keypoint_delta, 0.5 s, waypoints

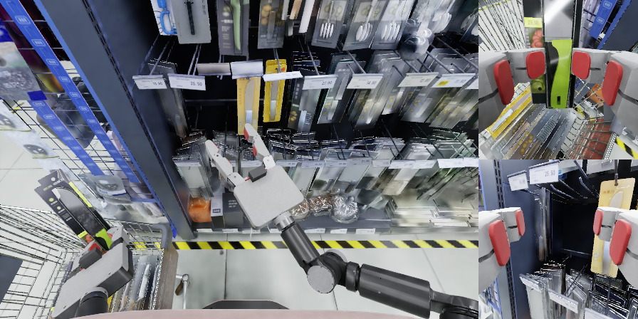R -41 467 469, -49 -18 85, 87 0 50, 106. L -417 669 250, -47 59 66, 79 -7 61, 22. Base. Camera 1461, -2 77 64, 100 2 0

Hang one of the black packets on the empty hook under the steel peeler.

R500500500500500500499500500 L571446559551461537546460564
